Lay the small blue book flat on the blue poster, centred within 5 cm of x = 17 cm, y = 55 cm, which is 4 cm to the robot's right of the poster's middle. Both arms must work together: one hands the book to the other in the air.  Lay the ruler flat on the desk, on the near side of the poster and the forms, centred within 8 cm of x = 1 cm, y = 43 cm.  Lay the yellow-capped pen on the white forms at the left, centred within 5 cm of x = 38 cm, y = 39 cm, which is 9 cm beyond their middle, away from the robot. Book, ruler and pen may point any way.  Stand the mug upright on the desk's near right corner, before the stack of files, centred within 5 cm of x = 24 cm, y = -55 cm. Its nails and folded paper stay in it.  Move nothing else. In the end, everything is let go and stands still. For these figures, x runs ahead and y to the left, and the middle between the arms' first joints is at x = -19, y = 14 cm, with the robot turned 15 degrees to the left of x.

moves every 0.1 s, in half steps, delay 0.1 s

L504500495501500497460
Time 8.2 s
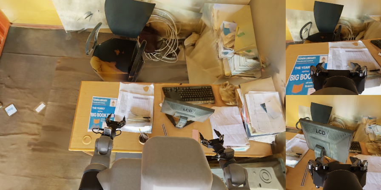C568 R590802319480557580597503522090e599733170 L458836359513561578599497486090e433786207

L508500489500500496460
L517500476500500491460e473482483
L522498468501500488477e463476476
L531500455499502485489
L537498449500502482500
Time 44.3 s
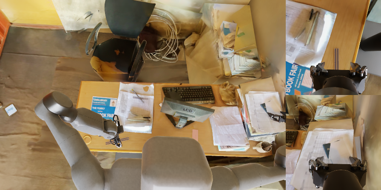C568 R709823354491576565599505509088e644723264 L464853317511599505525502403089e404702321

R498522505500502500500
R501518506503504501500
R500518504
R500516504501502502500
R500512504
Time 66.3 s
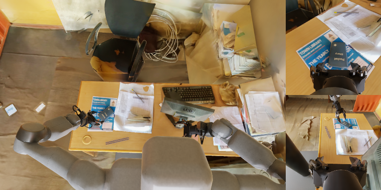C568 R542808317433574509510497599088e647714244 L424859359538584538570501429089e375720287

L472430467
L481444476e473484422
L485460485e482494439
L496478497
L500492500
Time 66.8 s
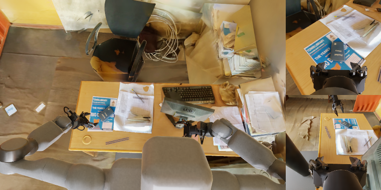C568 R542808317433574509510497599088e647714244 L418848353538584538571501429089e369715271

L504496503
hold
hold
hold
hold
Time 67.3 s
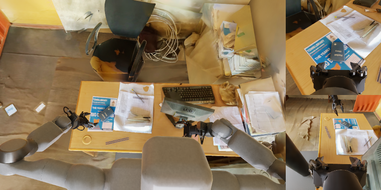C568 R542808317433574509510497599088e647714244 L419847353538584538570501429089e368715270

hold
hold
hold
hold
hold
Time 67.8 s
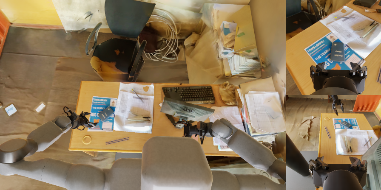C568 R542808317433574509510497599088e647714244 L419847354538584538570501429089e368715270

hold
hold
hold
hold
hold
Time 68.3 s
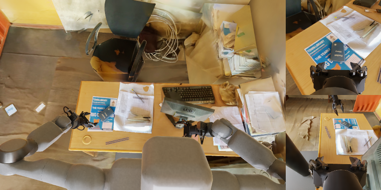C568 R542808317433574509510497599088e647714244 L419847354538584538570501429089e368715270

done
